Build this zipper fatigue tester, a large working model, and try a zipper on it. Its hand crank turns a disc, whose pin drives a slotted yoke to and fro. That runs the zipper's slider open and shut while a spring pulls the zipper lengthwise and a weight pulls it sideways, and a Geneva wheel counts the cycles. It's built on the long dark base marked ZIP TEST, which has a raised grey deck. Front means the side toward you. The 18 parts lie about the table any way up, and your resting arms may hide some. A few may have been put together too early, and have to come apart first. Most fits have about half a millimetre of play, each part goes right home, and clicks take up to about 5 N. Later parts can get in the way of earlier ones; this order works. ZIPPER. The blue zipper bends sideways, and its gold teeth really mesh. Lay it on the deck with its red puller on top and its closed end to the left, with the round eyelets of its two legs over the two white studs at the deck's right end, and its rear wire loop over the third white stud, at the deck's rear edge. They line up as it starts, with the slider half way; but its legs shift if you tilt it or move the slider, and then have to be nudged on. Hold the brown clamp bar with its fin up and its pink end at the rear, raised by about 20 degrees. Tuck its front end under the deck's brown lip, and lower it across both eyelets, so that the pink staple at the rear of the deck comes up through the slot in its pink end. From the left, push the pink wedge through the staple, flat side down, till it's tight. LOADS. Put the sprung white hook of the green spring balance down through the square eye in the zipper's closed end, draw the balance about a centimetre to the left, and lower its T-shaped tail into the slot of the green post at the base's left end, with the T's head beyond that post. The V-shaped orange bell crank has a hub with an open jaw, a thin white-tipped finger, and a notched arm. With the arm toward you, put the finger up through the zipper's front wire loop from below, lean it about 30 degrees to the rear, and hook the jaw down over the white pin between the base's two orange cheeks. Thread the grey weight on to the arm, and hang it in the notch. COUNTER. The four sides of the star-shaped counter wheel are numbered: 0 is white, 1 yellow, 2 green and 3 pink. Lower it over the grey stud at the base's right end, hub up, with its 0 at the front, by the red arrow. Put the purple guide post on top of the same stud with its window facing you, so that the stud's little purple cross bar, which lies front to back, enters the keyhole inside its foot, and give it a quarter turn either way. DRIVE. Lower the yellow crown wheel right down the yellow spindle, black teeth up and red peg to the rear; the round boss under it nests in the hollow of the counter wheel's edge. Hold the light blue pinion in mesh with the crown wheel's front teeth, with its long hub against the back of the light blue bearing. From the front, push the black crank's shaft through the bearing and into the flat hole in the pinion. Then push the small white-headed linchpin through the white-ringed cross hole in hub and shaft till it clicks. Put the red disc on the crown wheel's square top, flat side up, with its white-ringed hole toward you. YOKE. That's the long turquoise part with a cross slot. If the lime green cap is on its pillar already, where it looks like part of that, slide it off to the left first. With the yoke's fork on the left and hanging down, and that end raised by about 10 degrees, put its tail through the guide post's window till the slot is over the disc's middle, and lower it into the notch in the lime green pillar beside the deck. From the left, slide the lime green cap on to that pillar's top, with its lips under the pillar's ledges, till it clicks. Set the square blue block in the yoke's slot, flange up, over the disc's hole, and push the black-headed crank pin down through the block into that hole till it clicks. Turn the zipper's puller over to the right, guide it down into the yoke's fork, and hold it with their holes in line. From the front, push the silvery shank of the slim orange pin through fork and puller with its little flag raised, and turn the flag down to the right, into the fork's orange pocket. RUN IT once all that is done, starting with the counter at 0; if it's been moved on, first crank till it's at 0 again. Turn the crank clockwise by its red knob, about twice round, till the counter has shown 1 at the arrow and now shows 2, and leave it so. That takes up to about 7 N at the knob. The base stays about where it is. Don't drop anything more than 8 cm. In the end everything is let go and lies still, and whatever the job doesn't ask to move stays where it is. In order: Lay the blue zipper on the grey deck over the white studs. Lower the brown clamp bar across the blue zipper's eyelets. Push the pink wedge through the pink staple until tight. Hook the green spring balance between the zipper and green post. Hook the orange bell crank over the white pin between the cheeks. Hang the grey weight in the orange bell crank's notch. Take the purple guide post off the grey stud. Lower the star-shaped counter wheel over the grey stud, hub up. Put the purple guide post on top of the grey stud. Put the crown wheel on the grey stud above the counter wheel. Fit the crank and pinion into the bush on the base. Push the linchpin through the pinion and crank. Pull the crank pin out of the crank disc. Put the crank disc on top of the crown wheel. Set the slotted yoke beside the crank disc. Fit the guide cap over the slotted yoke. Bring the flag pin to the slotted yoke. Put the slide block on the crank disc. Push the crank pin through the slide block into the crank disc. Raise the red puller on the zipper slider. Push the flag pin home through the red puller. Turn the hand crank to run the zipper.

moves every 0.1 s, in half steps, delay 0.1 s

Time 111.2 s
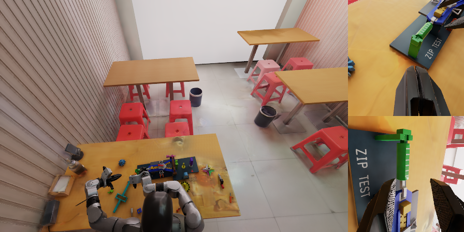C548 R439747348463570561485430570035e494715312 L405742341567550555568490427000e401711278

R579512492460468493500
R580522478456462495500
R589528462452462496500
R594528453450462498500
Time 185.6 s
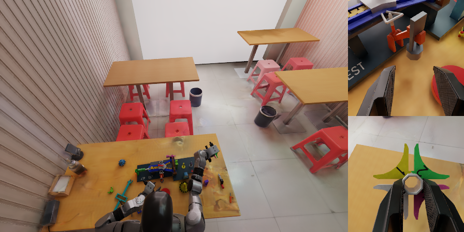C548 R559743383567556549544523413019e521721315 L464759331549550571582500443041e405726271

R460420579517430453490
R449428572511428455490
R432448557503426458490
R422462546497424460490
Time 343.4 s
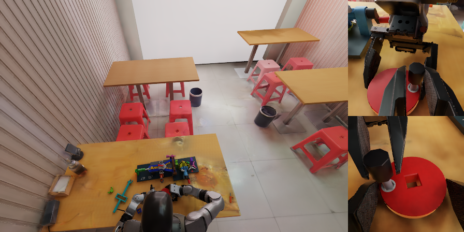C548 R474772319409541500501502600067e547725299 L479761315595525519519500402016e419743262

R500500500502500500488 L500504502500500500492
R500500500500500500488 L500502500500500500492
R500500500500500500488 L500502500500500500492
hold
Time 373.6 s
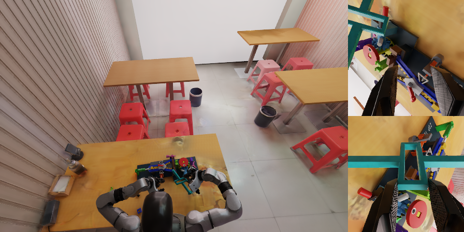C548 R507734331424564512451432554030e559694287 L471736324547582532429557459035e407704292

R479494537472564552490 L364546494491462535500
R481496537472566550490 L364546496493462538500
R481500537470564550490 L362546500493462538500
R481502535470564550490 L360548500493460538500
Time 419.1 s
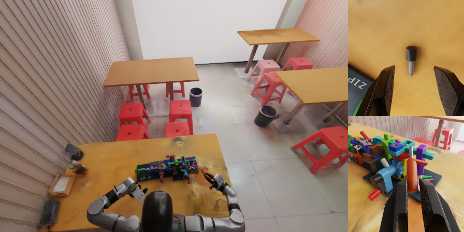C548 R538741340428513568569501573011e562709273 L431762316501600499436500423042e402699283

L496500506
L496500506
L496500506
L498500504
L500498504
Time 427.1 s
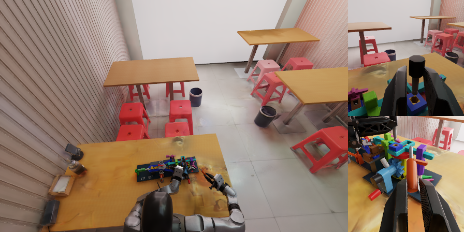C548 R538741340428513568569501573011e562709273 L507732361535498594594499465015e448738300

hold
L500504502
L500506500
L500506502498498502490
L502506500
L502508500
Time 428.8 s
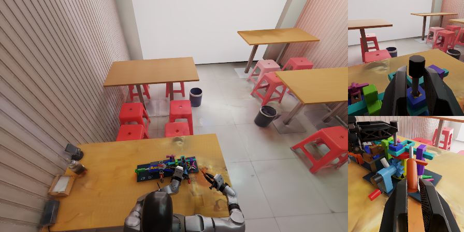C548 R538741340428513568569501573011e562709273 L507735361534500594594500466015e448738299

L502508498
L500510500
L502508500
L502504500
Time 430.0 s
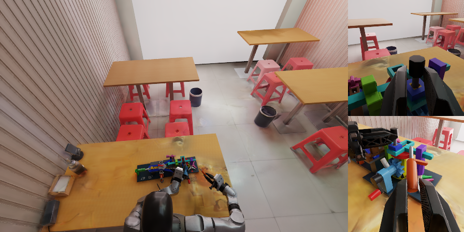C548 R538741340428513568569501573011e562709273 L506739361534500594594500466015e448740298

hold
L502502498
hold
L502502498
L502502498
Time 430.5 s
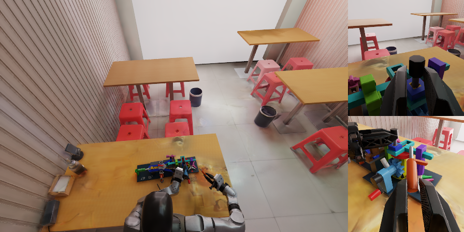C548 R538741340428513568569501573011e562709273 L507739361534500594594500466015e448740298

hold
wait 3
L500502500
L500504500
L500506500
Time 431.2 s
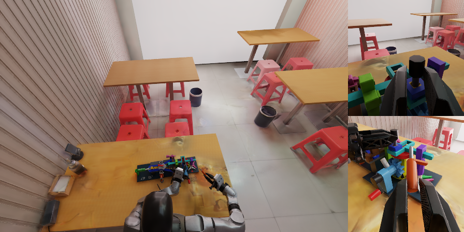C548 R538741340428513568569501573011e562709273 L507739361534500594594500466015e449740298

L500506500
L500504500
L500504500
hold
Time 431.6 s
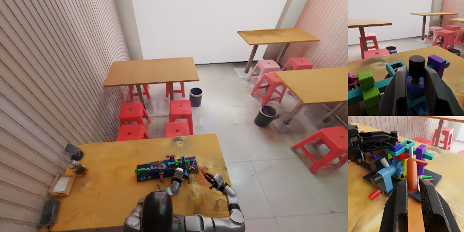C548 R538741340428513568569501573011e562709273 L507740361534500594594500466015e449740297

hold
hold
hold
L500504500
L500508500
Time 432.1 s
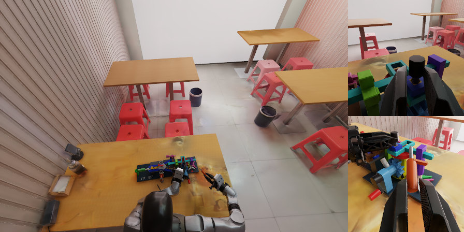C548 R538741340428513568569501573011e562709273 L507741361534500594594500466015e449740297

L500510500
L500512500
L500510500
L500512500
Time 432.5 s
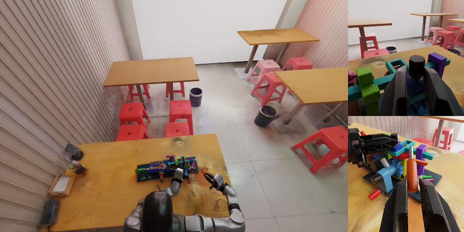C548 R538741340428513568569501573011e562709273 L507742361534499594594500466015e449741297

L498516500
L498520500496498504490
L498520500494498504490
L498516500494498504490
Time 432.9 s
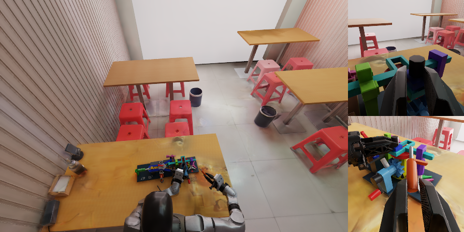C548 R538741340428513568569501573011e562709273 L507743361534499594594500466015e449741296

L496520500494500506490
L496522500494500506490
L496522500494500506490
L496522500494500506490
L496522500494500506490
L496520500494500506490
L496520500494500506490
L496520500494500506490
L496518500494498504490
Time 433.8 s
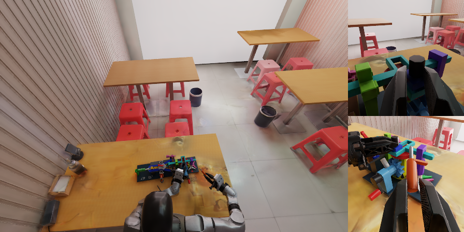C548 R538741340428513568569501573011e562709273 L507743361534499594594500466015e449741296

L496518500494498504490
L498506500498500502490
L502492502502500498490
L502494500
L502496500
L500496500502500500514
L500496500502500500510
L500494500502500500506
L500490502
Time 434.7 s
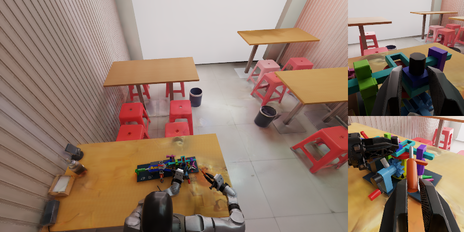C548 R538741340428513568569501573011e562709273 L507744361534500594594501466025e450741296

L500490502
L500490502
L498492494
L495492486
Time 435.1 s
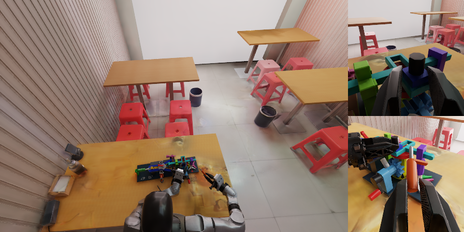C548 R538741340428513568569501573011e562709273 L507743361535500594594501465025e449741296

L490496471
L485502459
L487502455
L489498457
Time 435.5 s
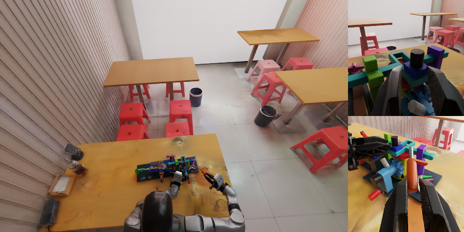C548 R538741340428513568569501573011e562709273 L505743356534499594594500466025e446742295

L496498474
L499500488
L500500496
hold
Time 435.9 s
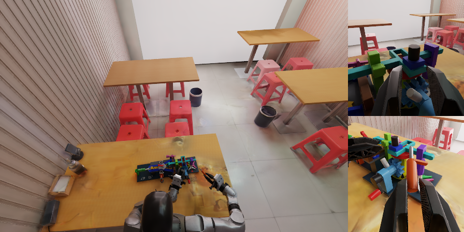C548 R538741340428513568569501573011e562709273 L504742352535498594594501465025e444743293

hold
L500504498
hold
hold
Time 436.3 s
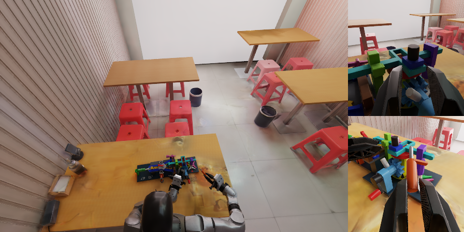C548 R538741340428513568569501573011e562709273 L504743352535499594594501465025e443743293

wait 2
R499500490498504500490 L492490501496506504500
R495500480496508500490 L482480503491510507500
R477496480496512498490 L463476507483522517500
R463490489498516498490 L451478508476534524500
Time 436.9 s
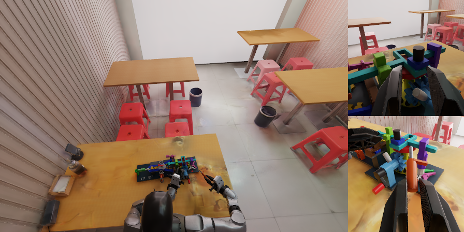C548 R538743337430517570571502570011e562706272 L501741352538503592592504462025e439741294

R448492492498516498490 L437484509470540530500
R444496492496516500490 L440486504466544530500
R444498494494516500490 L442490504466542530500
R444504494492516497490 L444492504468540526500
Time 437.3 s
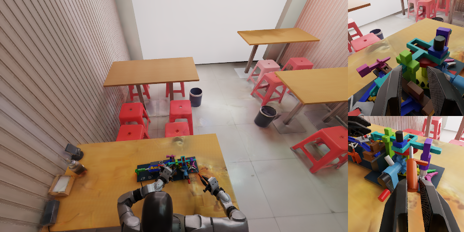C548 R531742336439521576579502562011e562699272 L490739354555527579579514440025e423729299

R440506494492518497490 L448494504470534522500
R438512491490518497490 L445496510474528522500
R434512491488518495490 L447494512476526520500
R434514493488516495490 L447494514478524520500
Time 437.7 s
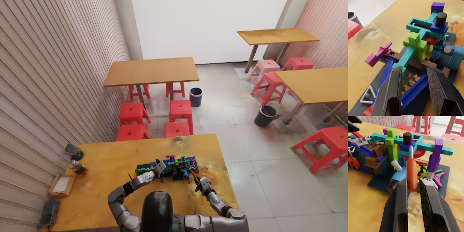C548 R521742336449525582585502552011e562698274 L481739354565548559560514422025e415716300

R436516491488516495490 L445498514480522521500
R441518490486514495490 L443498516482520521500
R441520490486514493490 L443498516482518521500
R443520490487512491490 L443496518484518521500
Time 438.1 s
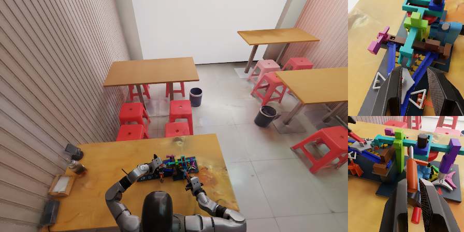C548 R510743337459530586591503542011e562707274 L474740355566563540544510411025e415708302

R441524490485514491490 L441496518484520521500
R441526490485514491490 L443496518485520519500
R438526491484514493490 L447496516485520519500
R440526492485514491490 L449496516485518517500
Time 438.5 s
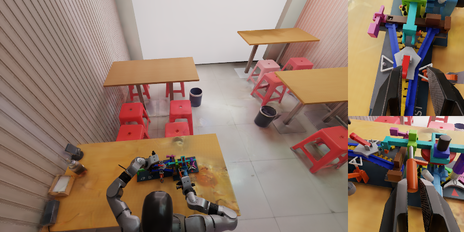C548 R499744338469535589595502533011e556723281 L466741356562576522528505404025e417703305

R438526497485514491490 L459498515491512513500
R436528501485516489490 L467498514495506508500
R437530509487516489490 L479492510
R439530514487514489490 L489486511
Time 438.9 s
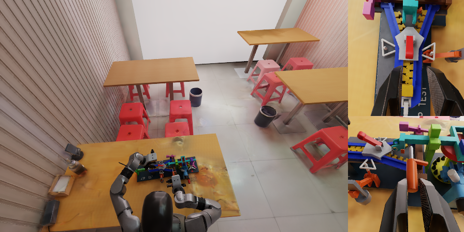C548 R487746339479542588597502522011e542735293 L460744357556582511519499402025e421702307

R458528519491510491490 L495482510
R472522520494506494490 L497482510
R485522513e477514492 L497482510
R483520507e483518485 L497482510
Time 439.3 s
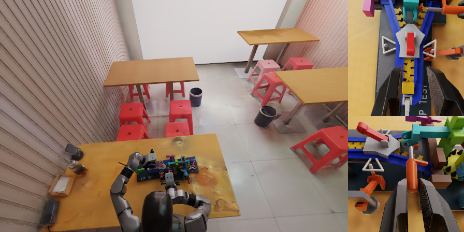C548 R481752343488548587599498515011e531739298 L460744357556582510519500402025e421702308

R490508505 L497484508
R492494503506496500490 L500488504
R488490499504496502490 L500492502
R488490497504496502490 L500496502
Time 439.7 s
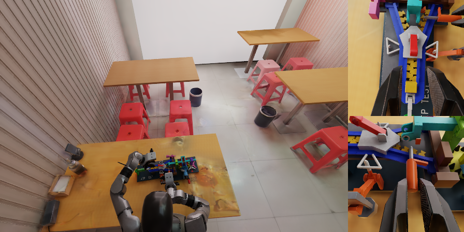C548 R481755344489549587599497514011e530741296 L459742358556582512520501402025e422702308

R488490497504496502490
R488490497504496502490
R488492497
R492494497
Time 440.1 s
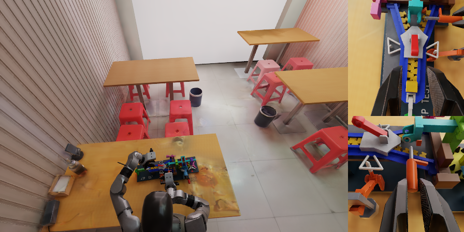C548 R481754344489548587599497514011e530741296 L459742358556582512520501402025e421701308

R496496498
R496498498
hold
hold
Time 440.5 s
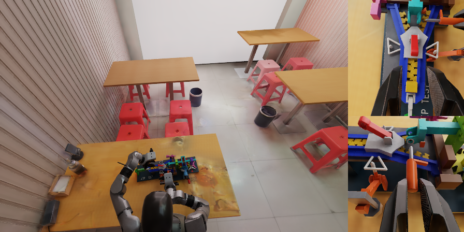C548 R480754343487547587599498516011e529741296 L459742358557582512520501402025e422701308

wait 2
L506510500
L514518501
L518526501
L518528503
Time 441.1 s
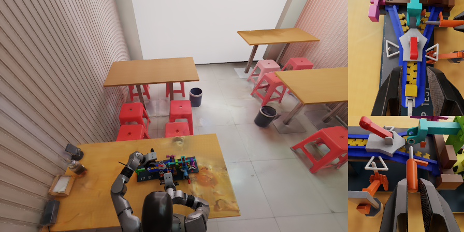C548 R479754343487547587599498516011e529741296 L461743358557581512519501402025e422702308

L518530503
L516532503
L508524503
L502514502
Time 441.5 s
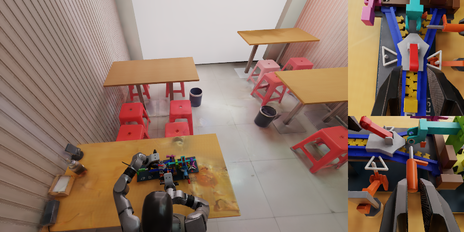C548 R479754343487547587599498516011e529741296 L465747359557581512519500402025e424704309

L498506502
L498506500
L498508500498500502495
L498506498498500502495
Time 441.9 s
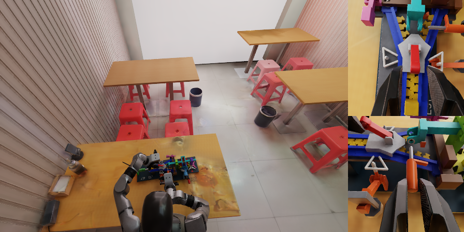C548 R479754343487547587599498516011e529741296 L465748359557581512520500402024e425705309

L496506500498500502495
L496504498500500502495
L496504500500500502495
L498502500500500502495
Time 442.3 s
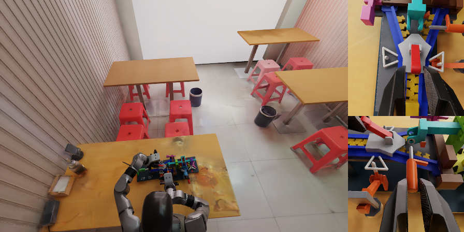C548 R479754343487547587599498516011e529741296 L465748359557581512520500402017e425705309

L498500500500500500495
L500500500500500500495
L500500500500500500495
L500500500500500500495
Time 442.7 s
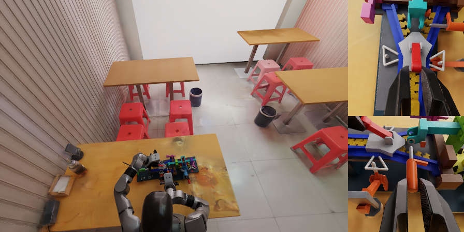C548 R479754343487547587599498516011e529741296 L464749359557582512520500402010e425705309

L500500500500500500495
L500500500500500500495
L500500500500500500509
hold
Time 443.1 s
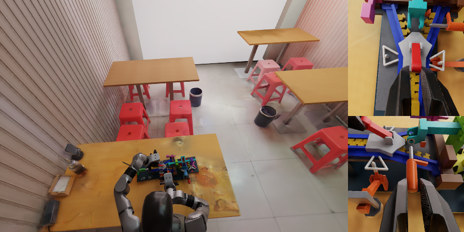C548 R479754343487547587599498516011e529741296 L464749359557582512520500402010e425705309

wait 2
L502496500
L504492500
L506490500
L506490500
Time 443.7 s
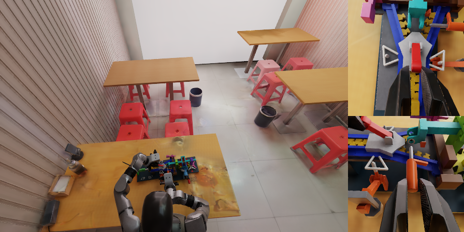C548 R479754343487547587599498516011e529741296 L464749359556582512521500402010e425705309

L508488503
L510484503
L512482503
L514484501
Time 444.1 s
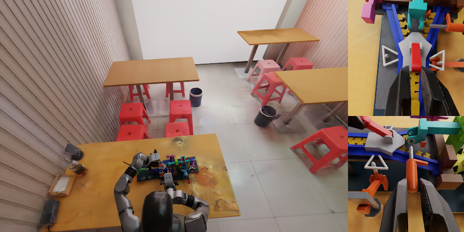C548 R479754343487547587599498516011e529741296 L465748359555582512521500402010e425705310

L514484503
L516482503
L518482503
L518484503
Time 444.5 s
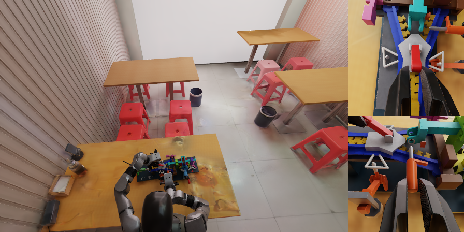C548 R479754343487547587599498516011e529741296 L465747359555583512522499402010e426704310

L520484503
L520484503
L522486504
L520486503
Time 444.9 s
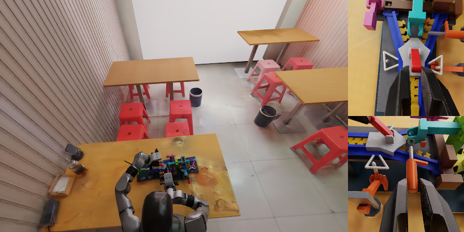C548 R479754343487547587599498516011e529741296 L467746359555583512521500402010e427703310

L520488503
L520488501
L520490501
L518490501
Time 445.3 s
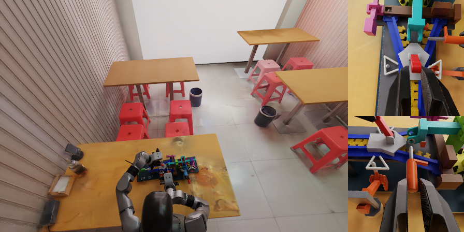C548 R479754343487547587599498516011e529741296 L468746360555583512521500402010e428703311

L518490501
L518492501
L518494501
L520494501
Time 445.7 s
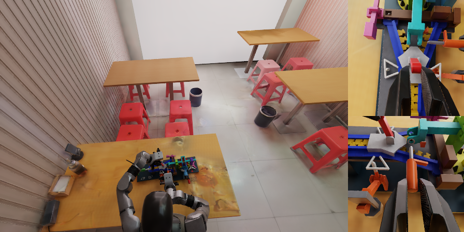C548 R479754343487547587599498516011e529741296 L470745360555583512521500402010e429703311

L522496502
L522496502
L520498499
L518500499
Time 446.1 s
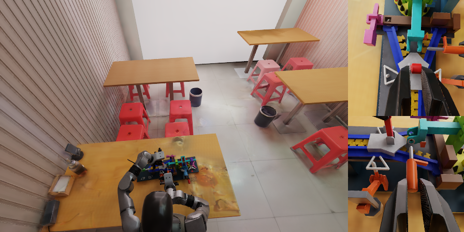C548 R479754343487547587599498516011e529741296 L472745360555582512520501402010e430703312

L518502499
L518504499
L518504499
L514502497
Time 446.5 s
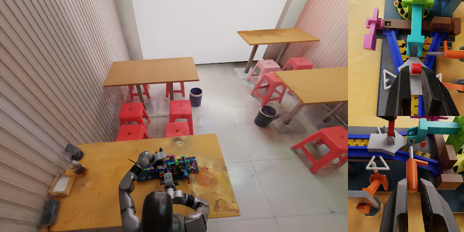C548 R479754343487547587599498516011e529741296 L474745361556582512520501402010e431703312

L510502497
L508500497
L506500496
L508500497
L506500496
L504500498
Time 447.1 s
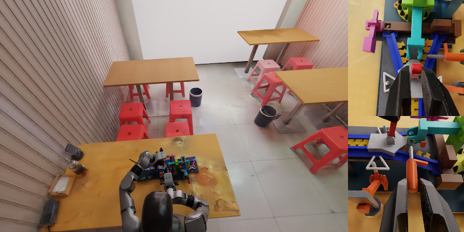C548 R479754343487547587599498516011e529741296 L474746361556582512520501402010e432704312

L504500498
hold
hold
hold
